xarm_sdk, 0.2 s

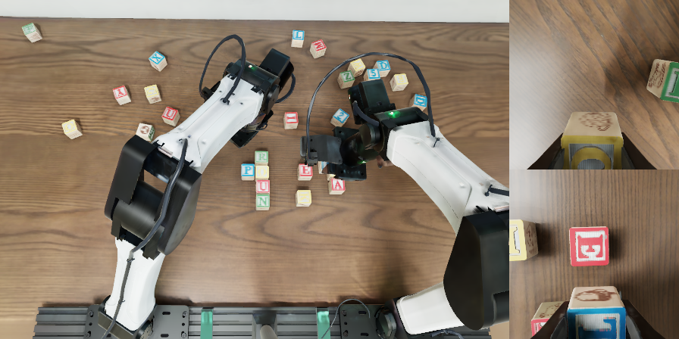R 322 -136 72, 9 30 -95, 100 -1 9, 30. L 400 53 69, 16 15 -98, 75 -66 2, 30. Camera 62 34 787, 32 -2 -95, 0 -100 2
right.set_servo_cartesian([321.6, -135.7, 71.6, 174.7, -17.5, 91.0])
right.set_gripper_position(248)
left.set_servo_cartesian([400.2, 52.7, 68.5, 178.8, -12.7, 48.8])
left.set_gripper_position(243)

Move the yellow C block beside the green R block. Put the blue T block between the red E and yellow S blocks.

right.set_servo_cartesian([319.9, -135.7, 70.9, 174.6, -17.3, 91.3])
right.set_gripper_position(112)
left.set_servo_cartesian([402.2, 56.4, 70.4, 178.8, -14.2, 49.8])
left.set_gripper_position(116)
